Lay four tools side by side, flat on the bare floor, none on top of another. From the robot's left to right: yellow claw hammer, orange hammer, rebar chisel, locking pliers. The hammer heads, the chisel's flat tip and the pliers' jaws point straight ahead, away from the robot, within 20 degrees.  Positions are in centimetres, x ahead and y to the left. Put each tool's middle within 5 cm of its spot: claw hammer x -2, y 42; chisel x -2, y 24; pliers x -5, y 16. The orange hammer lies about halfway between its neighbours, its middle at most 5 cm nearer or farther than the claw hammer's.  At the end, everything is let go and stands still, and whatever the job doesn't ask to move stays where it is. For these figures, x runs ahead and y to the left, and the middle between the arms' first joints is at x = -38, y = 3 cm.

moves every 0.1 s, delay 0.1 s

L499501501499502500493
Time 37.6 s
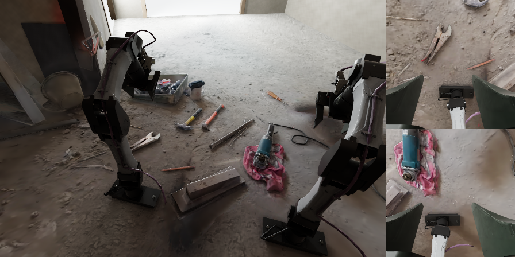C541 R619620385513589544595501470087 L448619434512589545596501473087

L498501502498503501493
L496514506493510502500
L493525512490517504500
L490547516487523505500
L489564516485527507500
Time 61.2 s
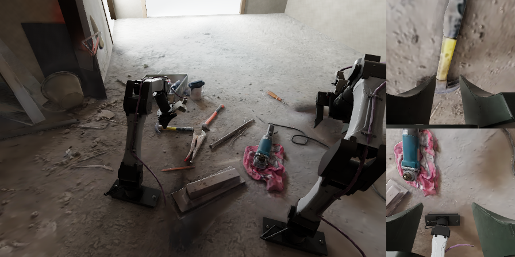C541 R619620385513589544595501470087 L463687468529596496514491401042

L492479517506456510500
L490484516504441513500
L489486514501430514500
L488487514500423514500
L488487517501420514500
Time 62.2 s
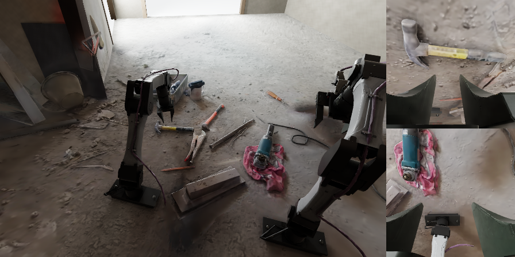C541 R619620385513589544595501470087 L466680467505600502595494530042

L482504519498416508500
L483504519499419507500
L483505517499423506500
L483505512499435506500
L484499512501447505500
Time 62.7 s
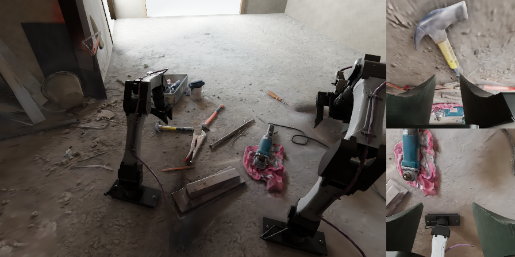C541 R619620385513589544595501470087 L466683468503600492527507596042

L485491515506464506500
L485488516507477506500
L484489515507488506500
L484492513507494507500
L484493512506498507500
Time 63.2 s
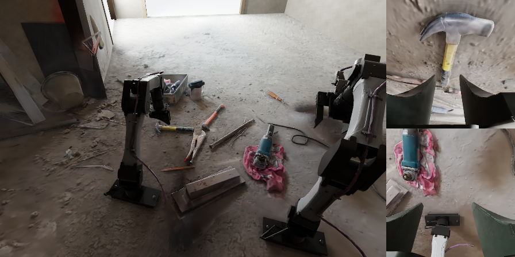C541 R619620385513589544595501470087 L466683469506599492496509600042

L484493511506500507500
L484493511507501507500
L485493511506501506500
L487494507505501506500
L491497504503501505500
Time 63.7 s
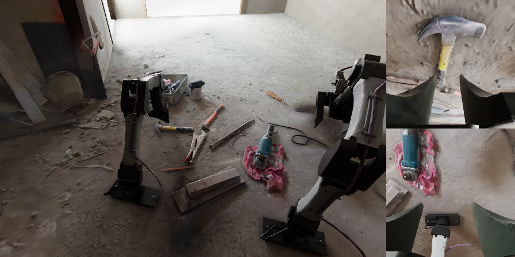C541 R619620385513589544595501470087 L463682471503600496493505600042

L495499503502502503500
L498500501
hold
hold
hold
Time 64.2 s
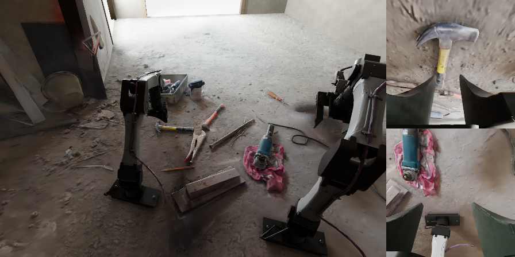C541 R619620385513589544595501470087 L462681471500600497495503600042

hold
L502504498500504500507
L502508495500509500507
L503519491499513500500
L503528486497515500500
L503534486496512500500
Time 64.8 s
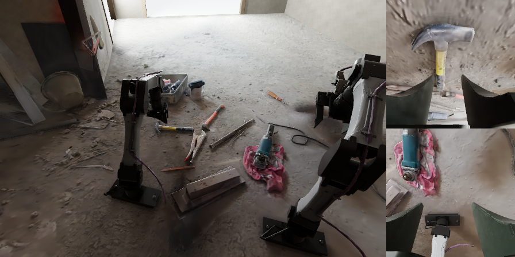C541 R619620385513589544595501470087 L462685472500600501504499600048

L503536488496508500500
L503531489496504500500
L503527489495502500500
L503523489494502500500
L503521490494501500500
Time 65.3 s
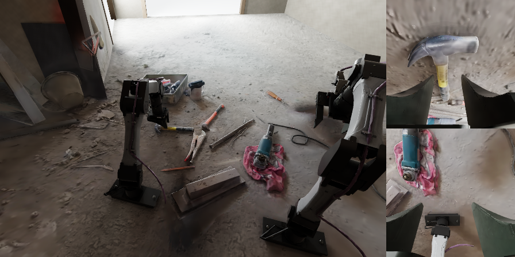C541 R619620385513589544595501470087 L462691471501600503510497599048

L503520490494501500500
L503520489494501500500
L503520489494501500500
L503519489494501500500
L503519489494501500500
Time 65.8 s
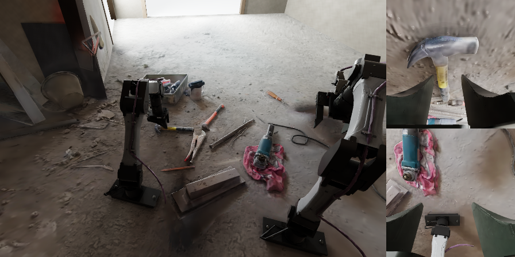C541 R619620385513589544595501470087 L462691471501600503511497599048

L503517491494500500500
L502514493495500500500
L502507496
L502501498
L502499499
